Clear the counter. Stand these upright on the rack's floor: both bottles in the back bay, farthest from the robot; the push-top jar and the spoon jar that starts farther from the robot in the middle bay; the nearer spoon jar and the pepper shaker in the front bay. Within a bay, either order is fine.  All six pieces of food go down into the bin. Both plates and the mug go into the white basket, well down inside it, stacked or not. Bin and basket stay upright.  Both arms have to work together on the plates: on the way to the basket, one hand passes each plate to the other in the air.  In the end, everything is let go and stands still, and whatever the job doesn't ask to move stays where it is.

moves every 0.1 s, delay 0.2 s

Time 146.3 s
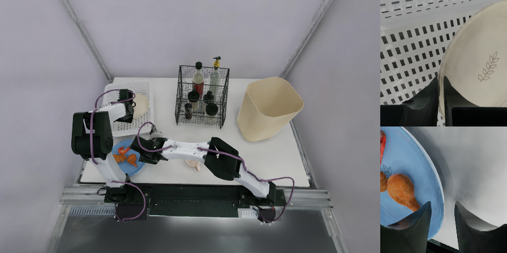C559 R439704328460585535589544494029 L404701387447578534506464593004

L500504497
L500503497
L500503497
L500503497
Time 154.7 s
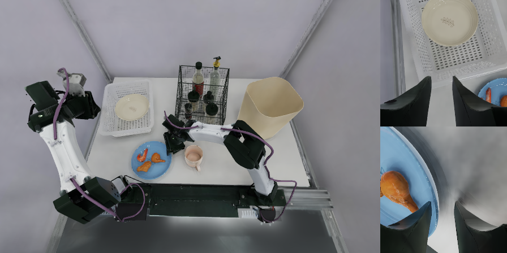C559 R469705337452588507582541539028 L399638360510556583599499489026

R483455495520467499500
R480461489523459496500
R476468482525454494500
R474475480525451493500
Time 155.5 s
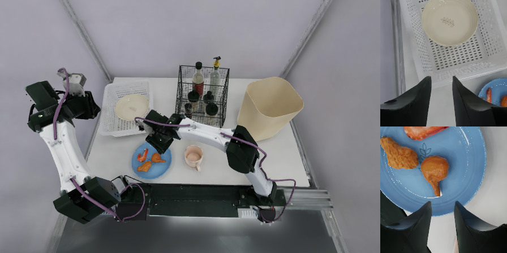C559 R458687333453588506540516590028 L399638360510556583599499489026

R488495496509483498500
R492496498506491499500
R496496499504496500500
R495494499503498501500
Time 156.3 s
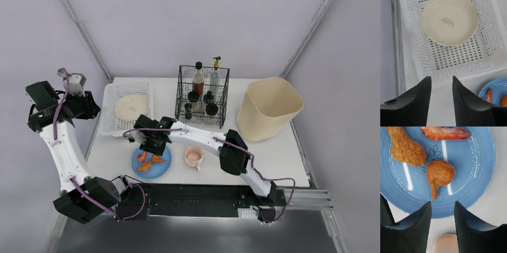C559 R455687331457590504514502599028 L399638360510556582599499489026

R495496499
R498498499
hold
hold
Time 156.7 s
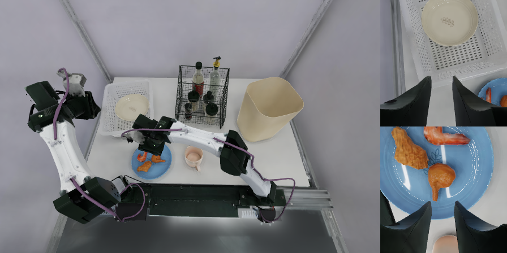C559 R453685331455589505512501599028 L399638360510556582599499489026

hold
R501502500
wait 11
R495511502501504500540
R490520503501508502540
R488532503501510502532
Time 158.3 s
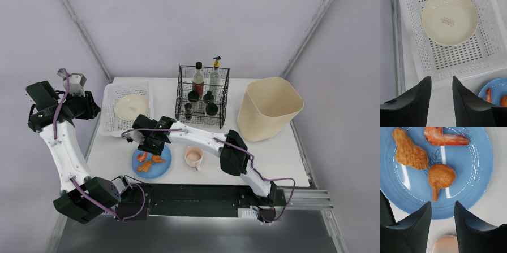C559 R453685331455589505513501599034 L399638360510556582599499489026

R487539501501510502505
R487537500501508502500
R488531501501506503500
R491524501501504504500
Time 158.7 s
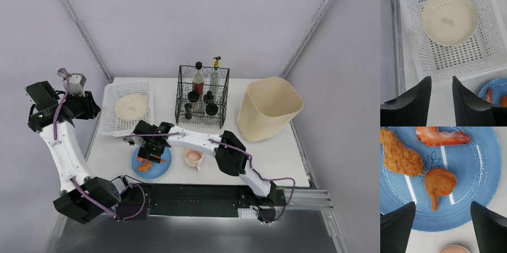C559 R453695330457590508519500598071 L399638360510556582599499489026

R494519501500502503500
R494511502501502503500
R492503502501501503500
R492499502501501503500
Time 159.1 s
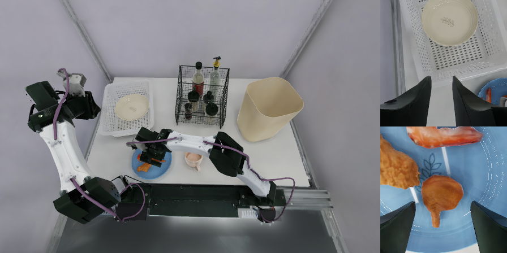C559 R453704330459591509522501598071 L399638360510556582599499489026

R494499502501501503500
R495499501
R495499501
R496499501
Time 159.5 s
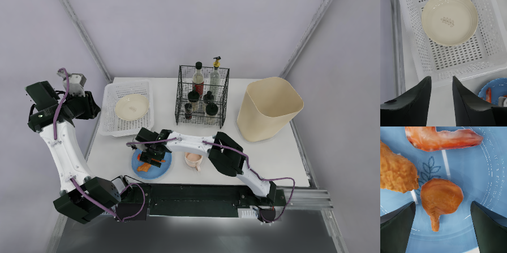C559 R452705330458590509522500598071 L399638360510556582599499489026

R497499500
hold
hold
hold
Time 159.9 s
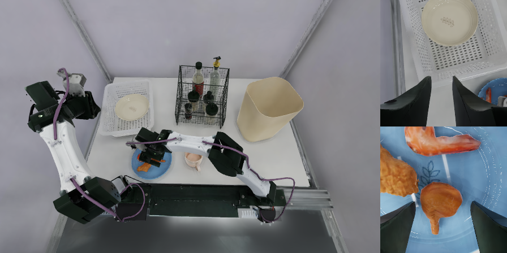C559 R451705330456589510523500597071 L399638360510556582599499489026

hold
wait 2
R501500500499500499460
R501500500499500499460
R501500500499500500460
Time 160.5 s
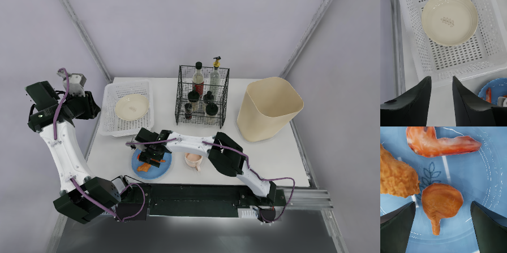C559 R451705330456589510523500597066 L399638360510556582599499489026

R501500500500500499460
R501500500500500499460
R501500500500500500460
R501500500500500500460
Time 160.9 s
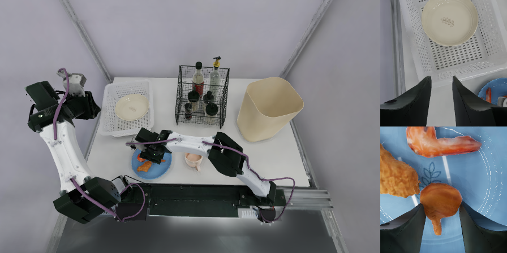C559 R451705330456589510523500597041 L399638360510556582599499489026

R504487499499501498490
R507473498499501497490
R511455502499504498490
R511440506501506501490
R527432514503515505490
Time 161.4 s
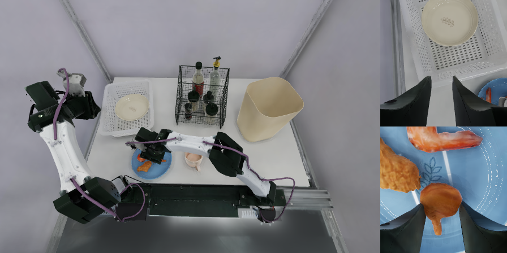C559 R452703330458590509523501597041 L399638360510556582599499489026

R543423521505522508490
R561417529507529511490
R572419534508533511490
R576430534509534509490
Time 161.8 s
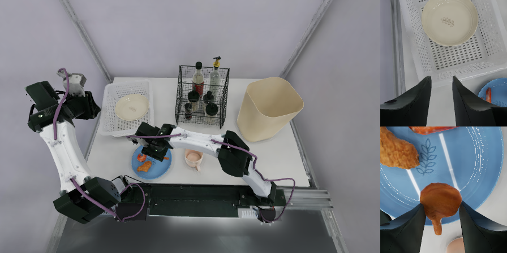C559 R459691331460591514534501594041 L399638360510556582599499489026

R576441531509534507490
R576449527508533505490
R578450526508533504490
R580448526508533504490
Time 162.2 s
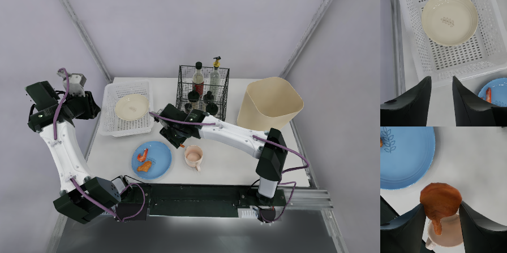C559 R481670340461586533561498579041 L399638360510556582599499489026

R581447526509533503490
R583449524509532502490
R583452523509532501490
R583452523510532501490
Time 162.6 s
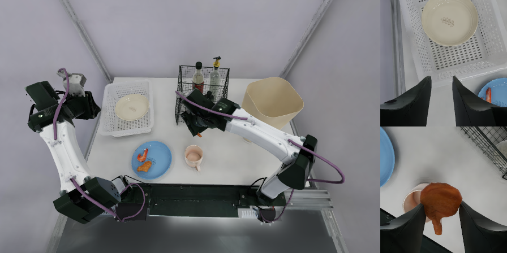C559 R500657347468582548580496559041 L399638360510556582599499489026

R583449524511532501490
R582445524512533502490
R583444524513533502490
R584447522513533501490
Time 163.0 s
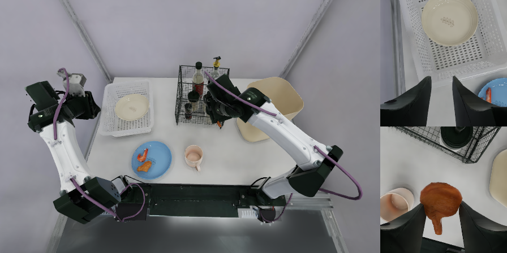C559 R527644355488578561596493528041 L399638360510556582599499489026

R585450521512532500490
R585452520512532500490
R585453520513532500490
R584460524513531500490
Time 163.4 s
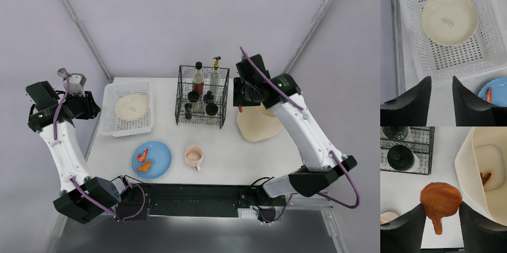C559 R551631364508571569600494495041 L399638360510556582599499489026

R582468528512530500490
R569485528510524500490
R555497528510519500490
R532513521506511502490
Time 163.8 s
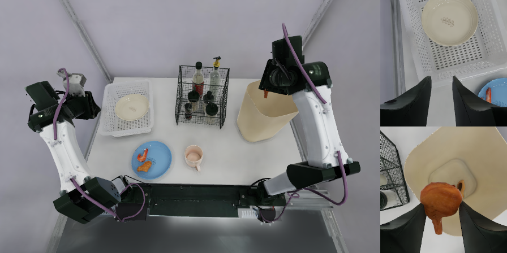C559 R577621371530565570593497463041 L399638360510556582599499489026

R518525518503506503490
R509542514497503506490
R505553514494501509490
R504561513494500510490
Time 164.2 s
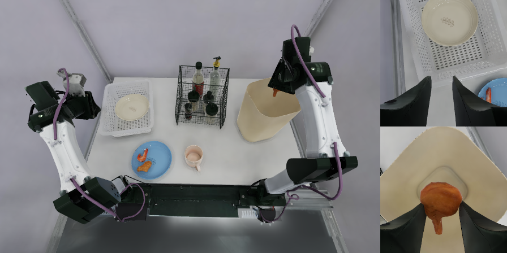C559 R588628375538566565587497452041 L399638360510556582599499489026

R503566515493500510490
R501567514496500509490
R500564515499500507490
R499561512501500506490
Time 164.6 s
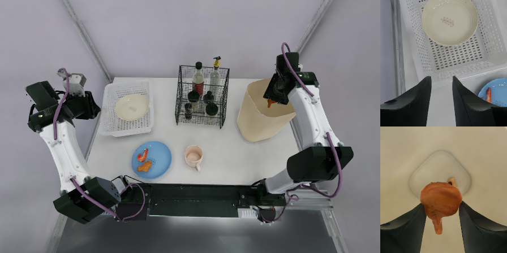C559 R590650376533578553587497451041 L399638360510556582599499489026

R499558511502500506490
R498554509500501506490
R497552505498501507490
R496548502496501508490
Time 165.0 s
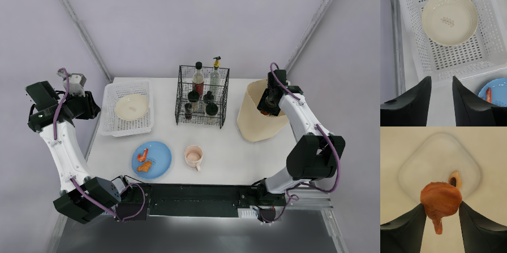C559 R589672375529584546587497451041 L399638360510556582599499489026

R495545498494501508490
R496539496494501507490
R497535495494501506490
R499522497497501505490
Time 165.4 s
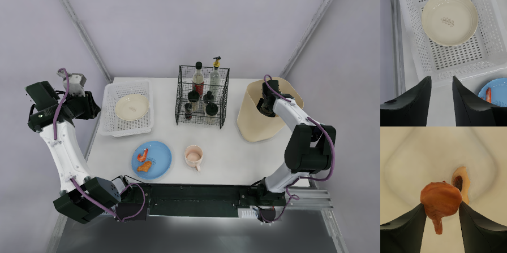C559 R587688373524590537587497451041 L399638360510556582599499489026

R501511500500502503490
R501502502502502502490
R501500503503501502490
R501500502
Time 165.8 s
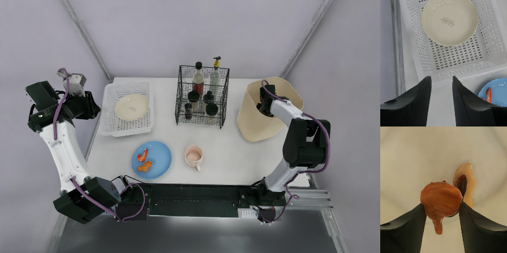C559 R587696371521593532587497451041 L399638360510556582599499489026

R501500502
hold
hold
R501498500
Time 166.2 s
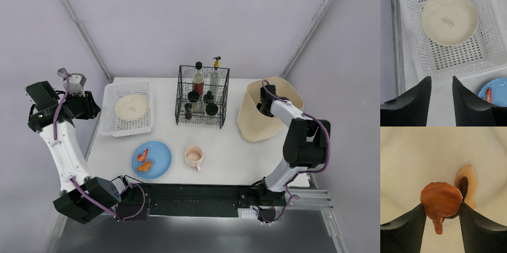C559 R587696372520593532587499451040 L399638360510556582599499489026

R500497500
R500497500
R500497500
R500497501
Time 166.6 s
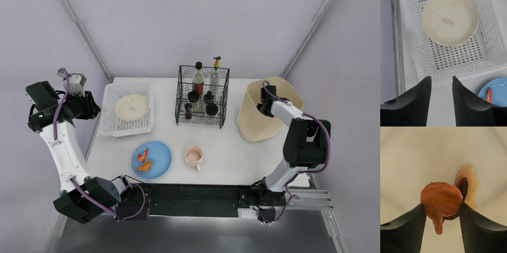C559 R587697372519593533587500450040 L399638360510556582599499489026

R500496501
R500497500
R500497500
R500498500
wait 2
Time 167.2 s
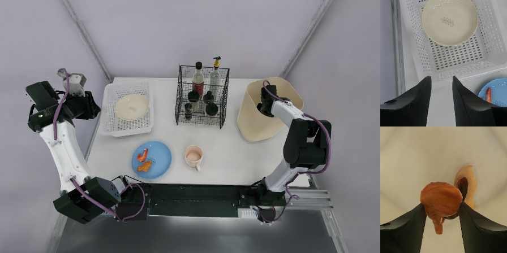C559 R587696372519592534587500450040 L399638360510556582599499489026

hold
R500501500499500499514
R500501500499500500513
R500501500499500500513
hold
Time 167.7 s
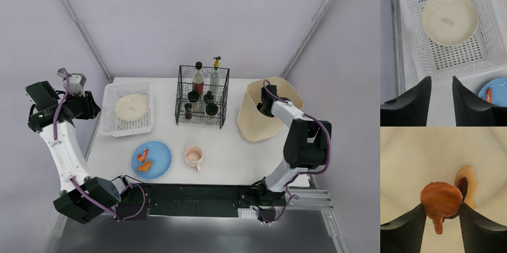C559 R587696372519592534587500450046 L399638360510556582599499489026

hold
hold
hold
R504487502502500497500
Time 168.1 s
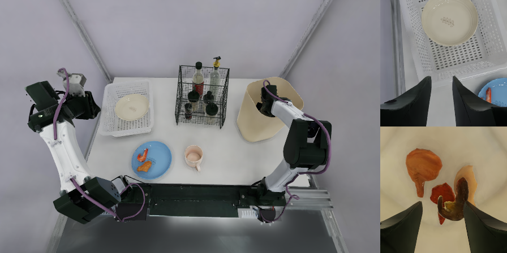C559 R587696372519592534587500450053 L399638360510556582599499489026

R507472505506500493500
R509452508510500491500
R512432511515500489500
R511415511515500489500
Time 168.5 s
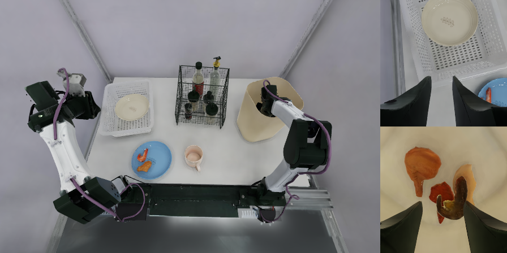C559 R587694372520592534587499450053 L399638360510556582599499489026

R509409507513500490500
R506408503510500490500
R505410497508500490500
R504411492509500488500
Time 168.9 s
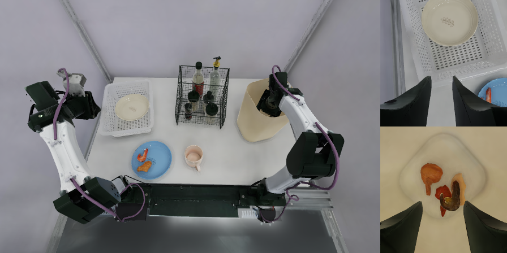C559 R590670377527583549586502449053 L399638360510556582599499489026

R503410489512500487500
R502414486513500486500
R501417485514500487500
R497433485510499489500
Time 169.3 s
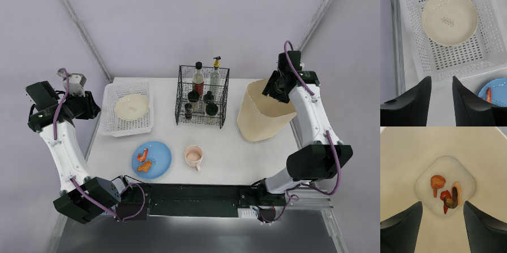C559 R590643378534573559586501449053 L399638360510556582599499489026

R494448484506498492500
R477472480501491494500
R463488478498485496500
R444510475495478496500
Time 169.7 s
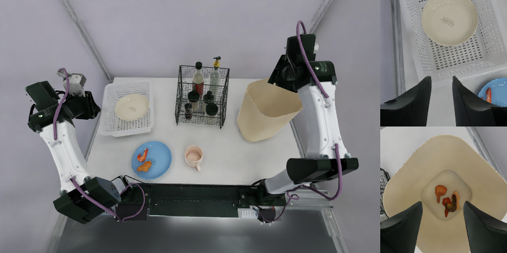C559 R588623376537563569587502451053 L399638360510556582599499489026

R433522472494473497500
R427533469493470497500
R424534471494468498500
R422532475495468499500
